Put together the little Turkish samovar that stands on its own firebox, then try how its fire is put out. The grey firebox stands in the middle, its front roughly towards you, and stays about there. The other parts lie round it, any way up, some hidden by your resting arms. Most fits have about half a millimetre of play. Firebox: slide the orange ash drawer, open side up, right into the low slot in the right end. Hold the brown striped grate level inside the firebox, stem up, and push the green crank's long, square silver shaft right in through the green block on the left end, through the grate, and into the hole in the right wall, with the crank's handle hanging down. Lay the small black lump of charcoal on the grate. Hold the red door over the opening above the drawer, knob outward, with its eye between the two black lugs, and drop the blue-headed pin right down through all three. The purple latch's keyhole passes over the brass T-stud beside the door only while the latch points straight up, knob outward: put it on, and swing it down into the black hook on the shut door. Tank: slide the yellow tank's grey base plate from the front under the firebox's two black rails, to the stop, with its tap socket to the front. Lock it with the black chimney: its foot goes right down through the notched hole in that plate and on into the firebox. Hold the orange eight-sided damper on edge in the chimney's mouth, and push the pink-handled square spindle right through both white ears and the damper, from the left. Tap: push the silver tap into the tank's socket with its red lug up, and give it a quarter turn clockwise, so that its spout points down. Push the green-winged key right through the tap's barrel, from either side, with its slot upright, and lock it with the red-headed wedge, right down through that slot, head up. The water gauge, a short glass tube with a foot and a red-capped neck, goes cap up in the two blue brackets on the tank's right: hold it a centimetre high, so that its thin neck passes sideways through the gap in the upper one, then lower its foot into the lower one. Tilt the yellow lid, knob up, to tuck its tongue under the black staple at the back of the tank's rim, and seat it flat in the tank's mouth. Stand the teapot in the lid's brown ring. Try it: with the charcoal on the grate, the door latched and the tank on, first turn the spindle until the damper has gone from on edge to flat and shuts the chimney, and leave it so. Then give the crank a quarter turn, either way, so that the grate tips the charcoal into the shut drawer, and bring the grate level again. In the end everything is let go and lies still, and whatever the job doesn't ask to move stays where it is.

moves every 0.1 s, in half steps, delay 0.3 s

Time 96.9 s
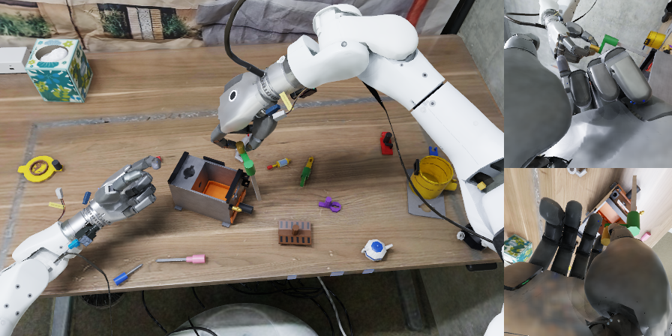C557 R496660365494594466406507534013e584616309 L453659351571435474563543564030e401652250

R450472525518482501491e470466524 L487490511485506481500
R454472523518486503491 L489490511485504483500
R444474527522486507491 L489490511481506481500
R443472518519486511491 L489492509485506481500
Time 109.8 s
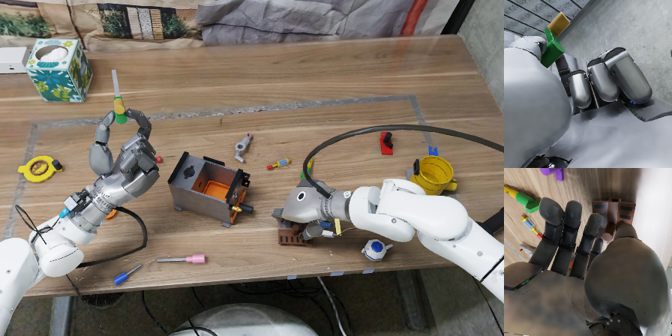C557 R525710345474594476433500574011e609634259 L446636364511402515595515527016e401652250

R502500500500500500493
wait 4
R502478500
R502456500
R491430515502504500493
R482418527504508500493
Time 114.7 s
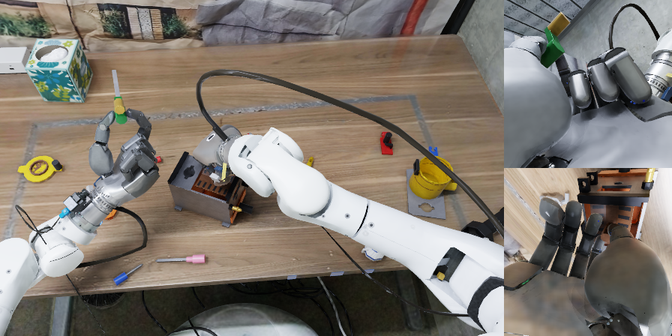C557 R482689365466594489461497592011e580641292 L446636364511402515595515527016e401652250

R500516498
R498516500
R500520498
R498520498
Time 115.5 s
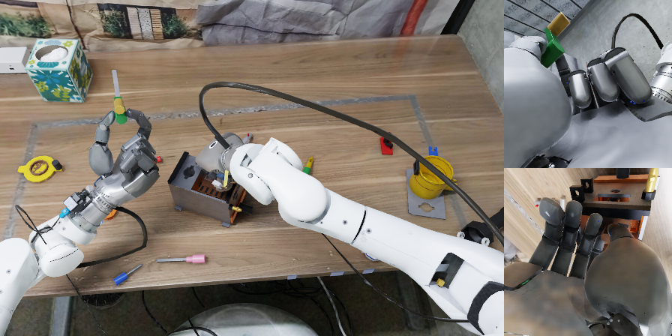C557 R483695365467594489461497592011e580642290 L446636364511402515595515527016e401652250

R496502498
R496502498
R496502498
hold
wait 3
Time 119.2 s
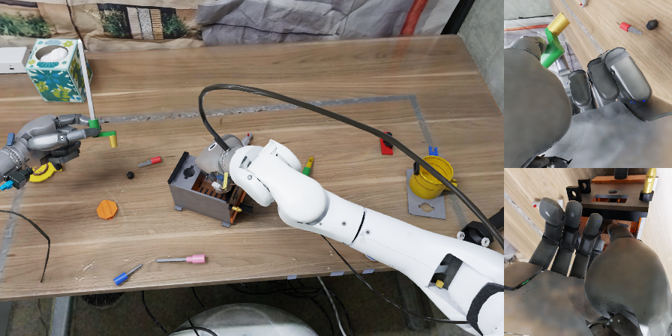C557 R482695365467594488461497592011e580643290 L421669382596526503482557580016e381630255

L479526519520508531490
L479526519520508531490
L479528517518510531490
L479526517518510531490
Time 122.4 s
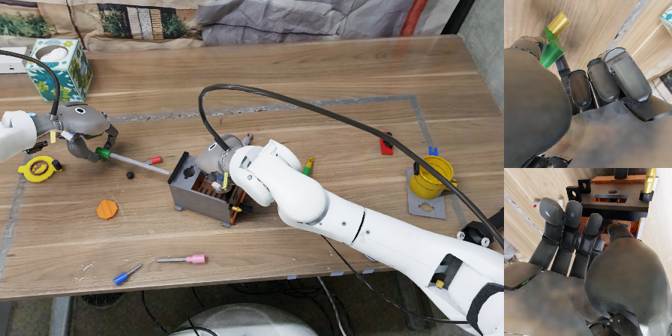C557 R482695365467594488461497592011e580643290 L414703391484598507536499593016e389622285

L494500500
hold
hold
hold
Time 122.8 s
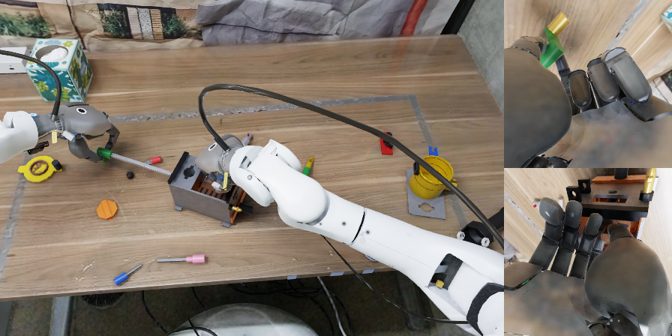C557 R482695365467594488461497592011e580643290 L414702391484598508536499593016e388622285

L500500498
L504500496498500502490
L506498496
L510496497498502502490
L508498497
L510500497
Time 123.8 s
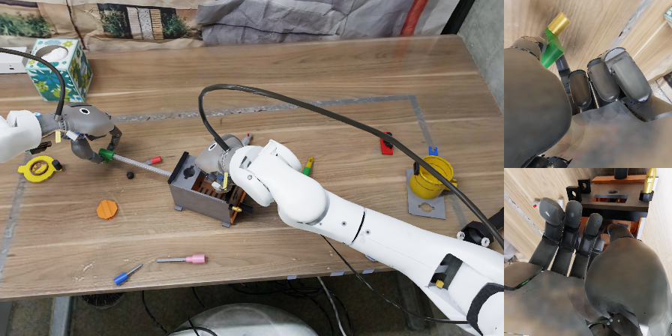C557 R482695365467594488461497592011e580643290 L416702390483598506536501593016e388622284

L512500497
L506500498
L504500498
L504500498
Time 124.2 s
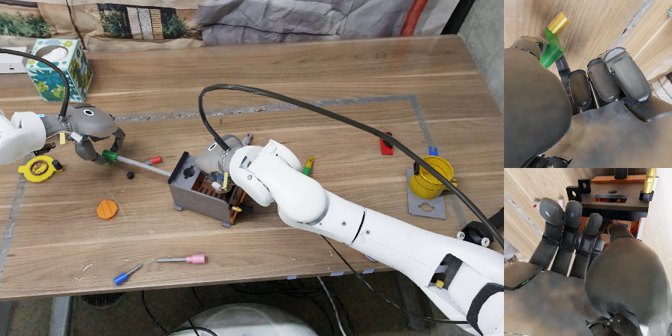C557 R482695365467594488461497592011e580643290 L418702389483598506536501593016e387623283

L504500498
hold
hold
hold
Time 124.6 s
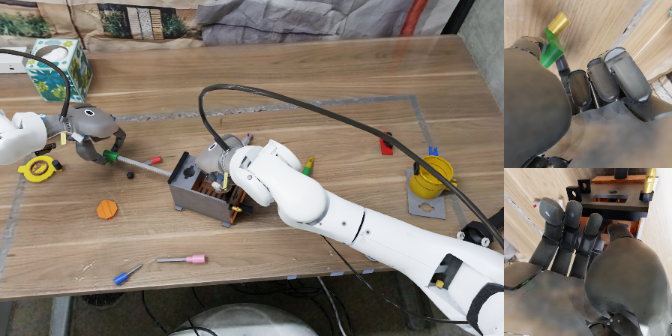C557 R482695365467594488461497592011e580643290 L418702389483598506536501593016e387623282

L516500493
L529500488
L535500486
L533500486
L533500488
L533500488498500502490
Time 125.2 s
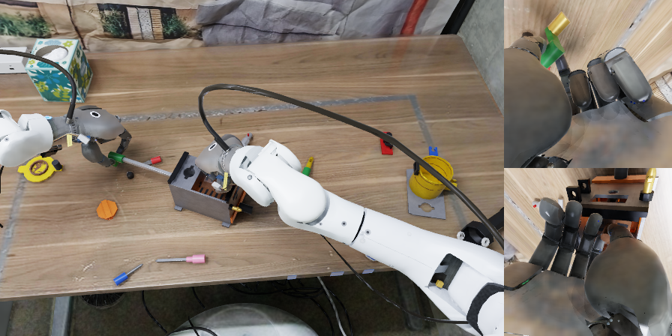C557 R482695365467594488461497592011e580643290 L424702387483598506537501593016e387624281

L518500493
L516500493
L520502493
L521500491
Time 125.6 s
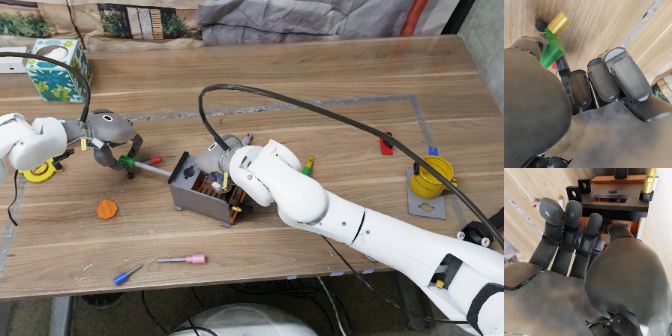C557 R482695365467594488461497592011e580643290 L429702385483598505537502593016e386625279

L510500497
L508500497
L508500497
L510500497
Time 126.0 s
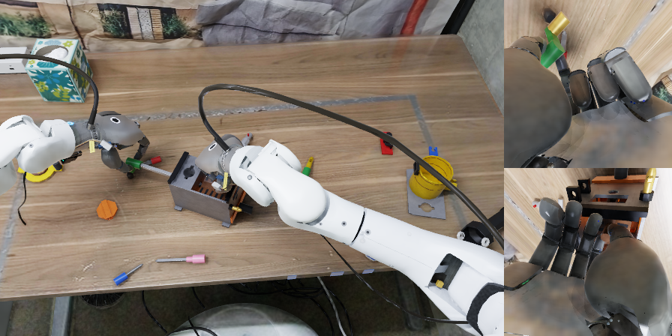C557 R482695365467594488461497592011e580643290 L433702384483598505537502593016e386626278

L510500497
L512500495
L508500497
hold
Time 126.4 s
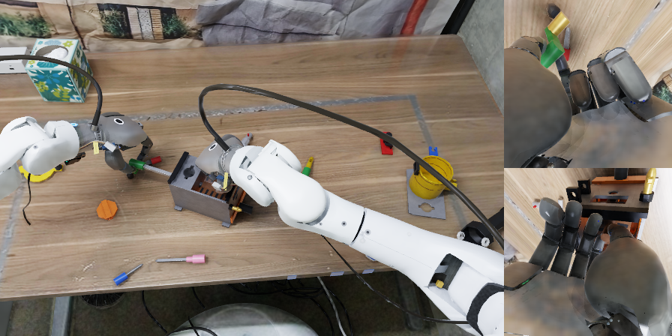C557 R482696365467594488461498592011e580643290 L435702383483598505537502593016e386627277

hold
hold
L512500497
L525500492498500500490
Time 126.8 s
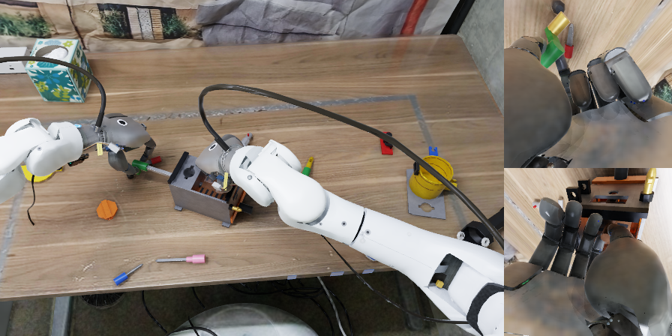C557 R482696365467594488461498592011e580643290 L436702382483598505537502593016e386627276

L537500486
L541500485
L543500485
L547500483
L553500479498504496490
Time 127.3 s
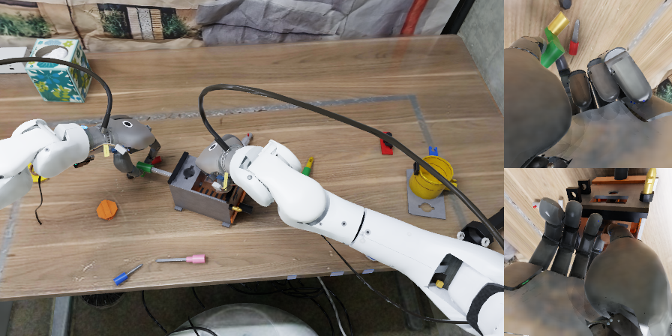C557 R482696365467594488461498592011e580643290 L440702381481598504536503593016e387628276

L558502478498506496490
L562502478498508494490
L560502478497510492490
L553502479498508494490
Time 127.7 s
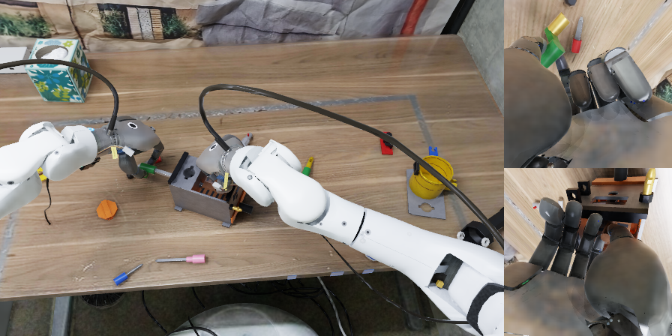C557 R483696365467594488461498592011e580643290 L441702380478598504533503594016e387629275

L518500493
L516500493
L518502493
L521502491
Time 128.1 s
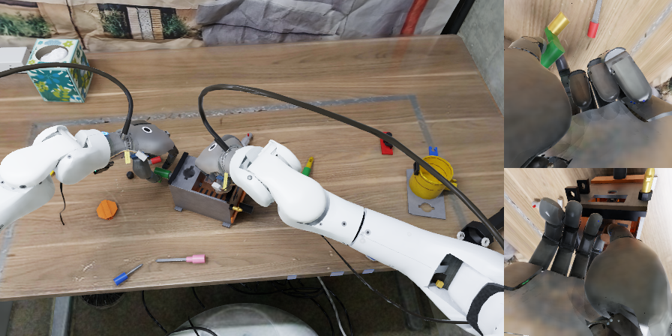C557 R482695365467594488461498592011e580643290 L450702377482598504537503593016e388631275

L514500495
L506500496
L506502498
L506502498
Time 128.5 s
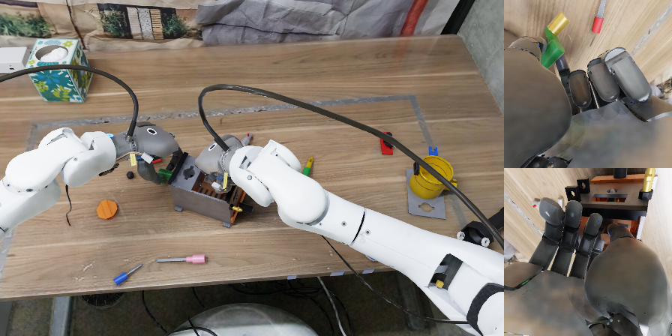C557 R482695365467594488461498592011e580643290 L452702376482598504537503593015e388631275

L506500498
hold
hold
hold
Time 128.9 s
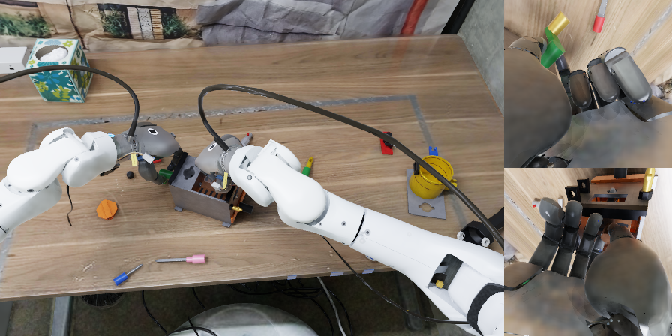C557 R482695365467594488461498592011e580643290 L453702376482598504537503593015e388631275

hold
hold
R500500500502500500520 L500500500498500500529
R500500500502500500520 L500500500498500500529
R500500500500502500513 L500500500500500500519
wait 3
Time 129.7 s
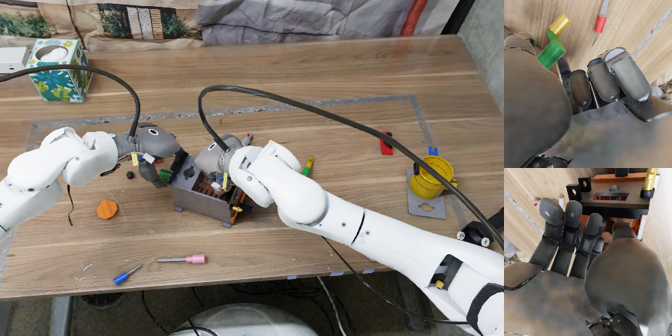C557 R482695365467594489461497592024e580643290 L453703376482598503537504593038e388631275

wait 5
R504478500 L486482507
R506456500 L473464512
R515440509 L463454520500496496492
R525440518 L459458521502492494492
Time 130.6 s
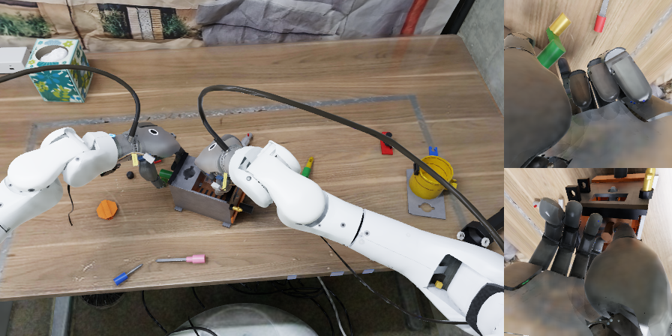C557 R482695364467594488461498592024e580642290 L453702375483598503537504593038e388631275

R549458523500500496500 L461474516503484490500
R566472526 L465488508501480486500
R578480529500502494500 L470498500499478486500
R580482527501504492500e552458501 L466502500499478486500
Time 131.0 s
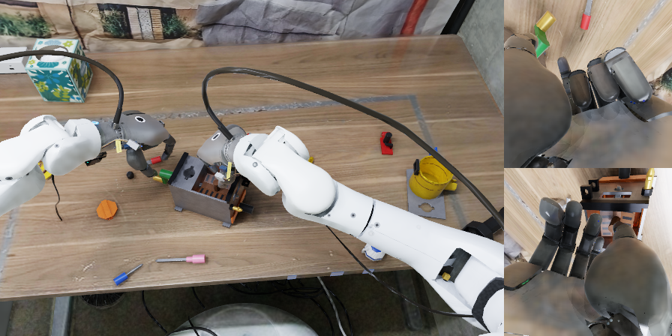C557 R486686365467594487461499592024e584639292 L447693379488599504533500594033e385628273

R579482523501502492500e550454501 L464502502501480484500
R579480525501500492500 L460506501501480484500
R579482521500500494500 L456510501501478486500
R581482521502500494500 L454512499499476486500
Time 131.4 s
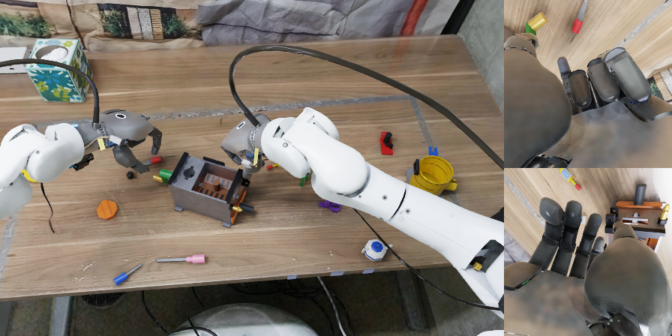C557 R501683369471595486462502592024e592633291 L443692379500600504520496598033e383628268

R581484519502500492500 L456512497499478484500
R579486513501500492500 L458512499501480484500
R577484511501498492500 L454516499499478486500
R579482511502498492500 L452518499499478486500
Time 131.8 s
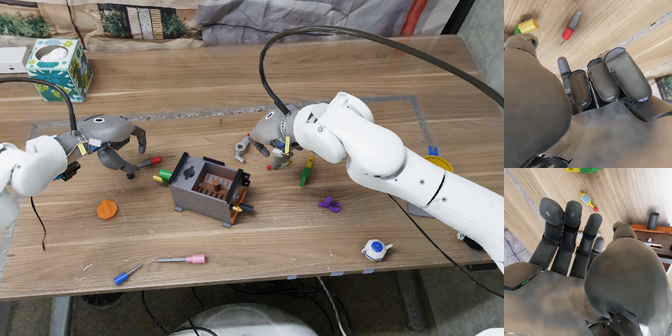C557 R513681371474595485461504592024e600627289 L437693380510599505506494600033e381629263

R580480509502498492500 L456518499499478486500
R582480505502498492500 L456522499499478484500
R580480505502496492500 L460522497499478484500
R578478501503496490500 L466524498499478484500
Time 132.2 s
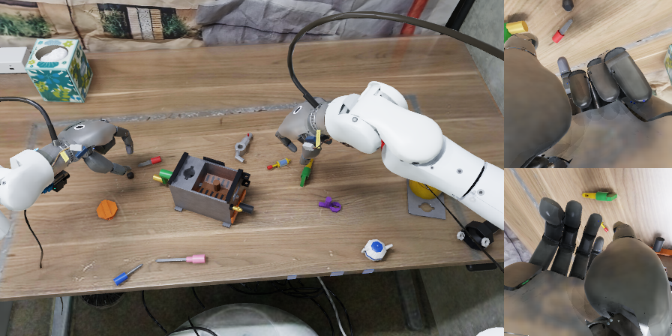C557 R530679373480597484460507592024e608619285 L430695380522597509489493599033e381630257

R578474501503496490500 L470522498501480484500
R578472499503494490500 L472522498501480484500
R572468497503492488500 L476524498499480486500
R566466496505494488500 L484522499499482486500
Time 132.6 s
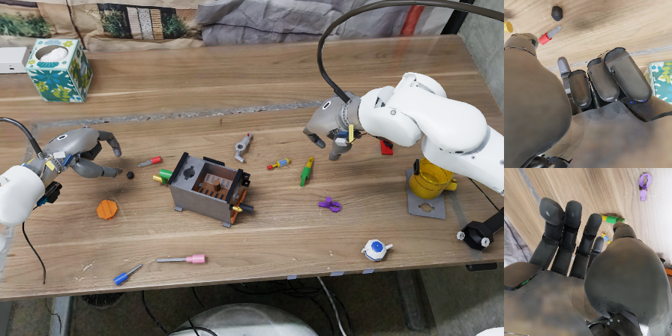C557 R542675372485598484458508590024e614612280 L425697381531594513476494597033e381632253

R552466497504494492500 L488518499499484488500
R542472497502494494500e509484479 L488516499499486492500
R532480498502496494500e505498484 L490514499498490494500
R518490501 L498516502498494494500
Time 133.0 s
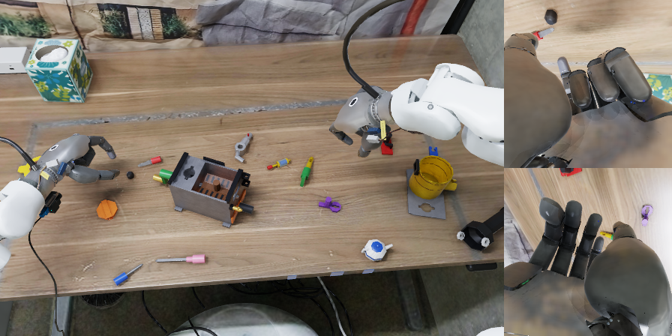C557 R556670371493599485454510588024e618603275 L422700381540590519463497593033e384636250

R506496500 L502522502498494496500
R504498500 L504522502
L504520502500496498500
Re496524498 L500518504
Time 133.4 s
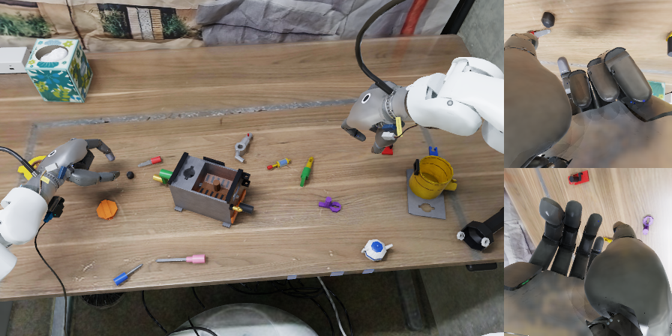C557 R559667371495599486452510587024e619602273 L421703381543588521458499591033e385638249

Re494530498 L502518504498496498500
L502516504498496498500
L500512504
L496508502
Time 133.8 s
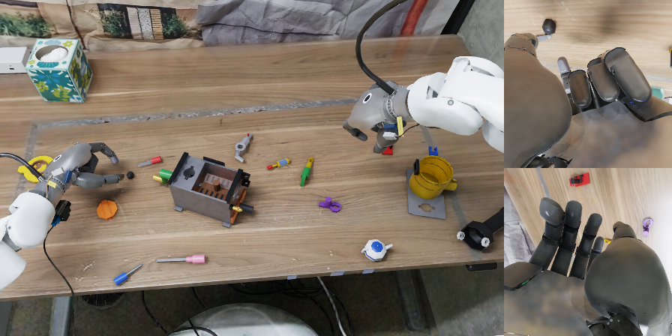C557 R560667371496599486452510587024e619603272 L423706382544587522456499590033e387640250

Re496520498 L494504502
Re496518498 L496502502
L496502502
hold
